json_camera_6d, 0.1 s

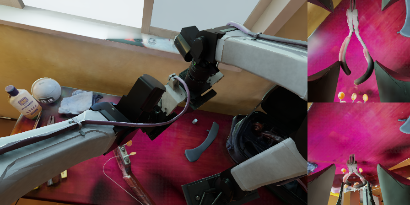R 83 5 570, -6 46 88, 61 72 -33, 68. L 8 55 548, 48 -1 88, 59 75 -31, 57. Camera 686, 15 -48 -87
{"right": {"position": [0.083, 0.005, 0.570], "rotation": [0.787, -0.523, 0.328, 0.614, 0.716, -0.331], "gripper": 0.068}, "left": {"position": [0.008, 0.055, 0.548], "rotation": [0.649, -0.666, -0.367, 0.587, 0.746, -0.315], "gripper": 0.057}}

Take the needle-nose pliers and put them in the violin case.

{"right": {"position": [0.071, 0.019, 0.577], "rotation": [0.795, -0.501, 0.342, 0.601, 0.725, -0.337], "gripper": 0.068}, "left": {"position": [0.005, 0.059, 0.548], "rotation": [0.654, -0.665, -0.362, 0.582, 0.747, -0.320], "gripper": 0.046}}
